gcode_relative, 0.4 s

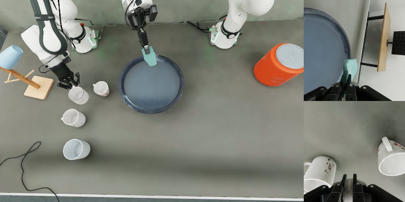R 436 -438 146, 44 27 -85, -53 85 -1, 15. L 320 -15 323, 80 29 -53, 50 18 85, 7. Camera 799 40 936, -34 -5 -94, 0 100 -5

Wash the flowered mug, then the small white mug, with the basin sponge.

T1 G91 G1 X29.7 Y60.7 Z26.0 A-0.3 B0.1 C21.7 S0.0
T2 G91 G1 X0.0 Y0.0 Z0.0 A0.0 B0.0 C0.0 S0.0
